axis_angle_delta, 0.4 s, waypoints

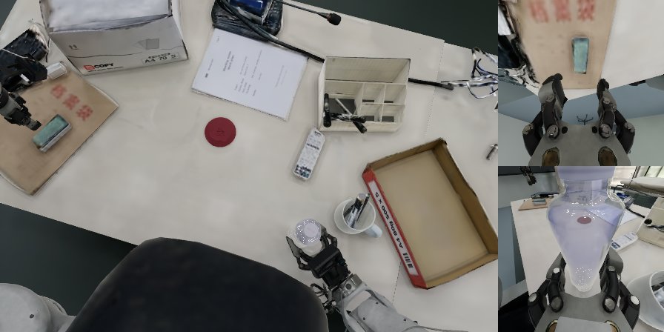R 278 -122 123, 59 80 -14, 80 -59 -1, 63. L 347 601 148, 0 0 -100, -39 -92 0, 60. Camera 191 -23 1012, 22 7 -97, 29 -96 0

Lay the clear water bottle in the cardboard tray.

right position: 0.0 -0.1 2.3; rotation: -0.44 0.66 -0.61 0.3; gripper: 2.2
left position: 0.0 0.0 0.0; rotation: -0.30 -0.95 0.04 0.4; gripper: 6.0
